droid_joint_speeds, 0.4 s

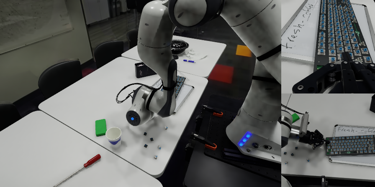R joints 20 49 -7 -125 -73 120 -13, 428 -108 59, 3 -89 -45, -100 -7 6, 2. Camera 154 567 689, 41 -68 -60, -87 -50 -2

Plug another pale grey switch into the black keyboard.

[0.00, -0.09, -0.01, -0.06, 0.01, -0.01, -0.04, 1.00]
